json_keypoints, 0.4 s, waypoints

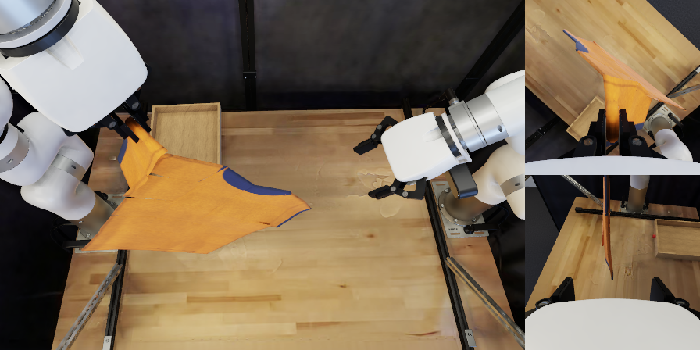R -54 -137 377, -10 76 -65, 99 13 0, 89. L -88 221 616, 0 -17 -99, -66 74 -13, 12. Camera -327 70 964, 43 -2 -90, -4 -100 0
{"right": {"points": [-41.7, -227.4, 454.6, -107.5, -143.8, 376.9, 0.4, -129.6, 377.0]}, "left": {"points": [-87.6, 241.6, 734.1, -98.3, 232.9, 613.9, -77.4, 209.6, 617.9]}}

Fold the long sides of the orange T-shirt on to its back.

{"right": {"points": [-46.6, -144.9, 342.7, -110.7, -62.2, 262.7, -2.7, -49.8, 262.9]}, "left": {"points": [-87.6, 241.7, 734.0, -94.5, 228.5, 614.5, -81.2, 213.8, 617.0]}}
